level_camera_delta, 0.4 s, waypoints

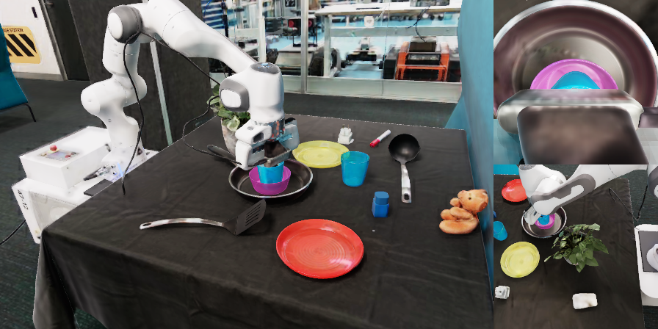R 32 466 870, 0 100 0, -78 0 -62, 25. Camera 533, -3 46 89, 100 7 0

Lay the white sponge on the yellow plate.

R501467500500499500487
